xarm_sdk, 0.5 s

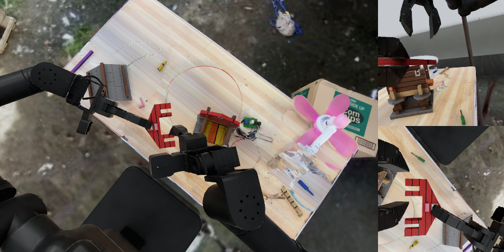R 371 67 282, -8 42 -91, 68 69 26, 57. L 367 187 228, 28 -94 -21, 10 25 -96, 12. Camera 342 -12 985, 14 11 -98, 62 -78 0
right.set_servo_cartesian([370.7, 67.4, 282.2, 164.1, -19.6, 140.7])
right.set_gripper_position(452)
left.set_servo_cartesian([366.8, 186.9, 228.2, -102.2, 9.6, -165.2])
left.set_gripper_position(95)

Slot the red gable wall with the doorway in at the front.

right.set_servo_cartesian([371.2, 67.3, 287.9, 163.2, -20.4, 140.8])
right.set_gripper_position(460)
left.set_servo_cartesian([366.9, 186.9, 228.5, -102.2, 9.6, -165.2])
left.set_gripper_position(0)
